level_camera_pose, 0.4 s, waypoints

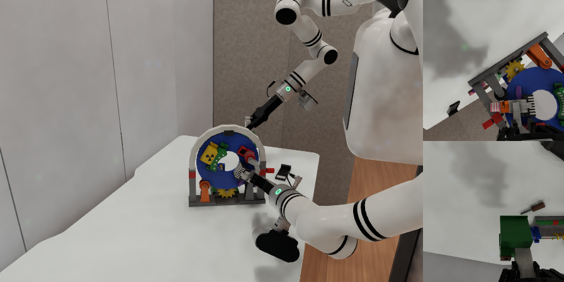R 127 361 1057, -71 70 -4, 6 0 -100, 24. L 122 394 739, -19 21 96, -86 -51 -6, 20. Camera 515, 0 37 93, 100 0 0
R532590514429570496506500400024 L530599435481521596414449494020

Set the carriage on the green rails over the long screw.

R511594503431572496507502400000 L530599435481521596414449494019
